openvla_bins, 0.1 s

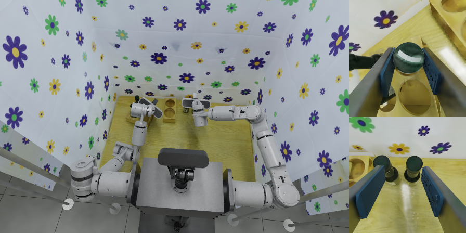R 126 -103 1345, 3 -18 98, 100 8 -1, 45. L -157 -76 1396, -8 -15 99, 78 60 16, 31. Camera 1298, 0 -51 -86

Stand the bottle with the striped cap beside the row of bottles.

125 129 128 130 126 127 122 130 131 129 132 123 131 46
